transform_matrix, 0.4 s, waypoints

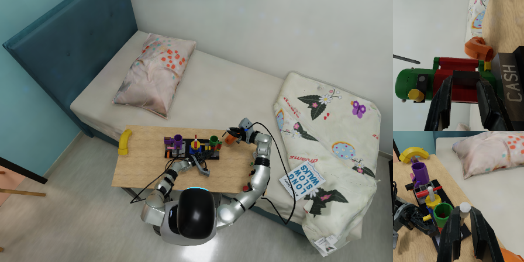R 398 -161 345, 45 83 -32, 88 -47 3, 12. L 357 -91 170, 53 -85 4, 1 -4 -100, 28. Camera -105 -14 1226, 48 1 -87, 6 -100 2
right matrix: 0.123 0.882 0.455 0.398 0.301 -0.470 0.830 -0.161 0.946 0.035 -0.323 0.345; gripper: 0.012
left matrix: -0.846 0.008 0.533 0.357 -0.532 -0.042 -0.845 -0.091 0.016 -0.999 0.040 0.170; gripper: 0.028

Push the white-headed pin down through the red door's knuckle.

right matrix: 0.172 0.930 0.325 0.391 0.476 -0.367 0.800 -0.141 0.863 0.017 -0.505 0.328; gripper: 0.000
left matrix: -0.859 0.020 0.512 0.353 -0.512 -0.050 -0.857 -0.100 0.008 -0.999 0.054 0.174; gripper: 0.000
